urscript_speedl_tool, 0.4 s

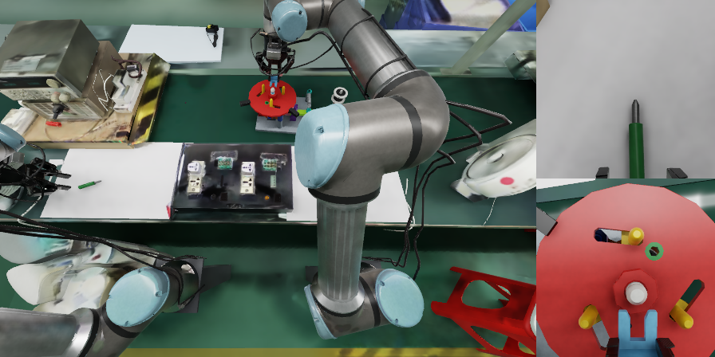R 23 566 649, -1 100 0, -99 -1 12, 29. L -742 689 268, 36 92 13, 34 0 -94, 44. Camera 753, 0 93 38, 100 0 0

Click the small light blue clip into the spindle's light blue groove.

speedl(in_tool([0.002, 0.000, 0.012, 0.00, 0.00, 0.00]), a=5) # right
rq_move(255) # right
speedl(in_tool([0.000, 0.000, 0.000, 0.00, 0.00, 0.00]), a=5) # left
rq_move(126) # left
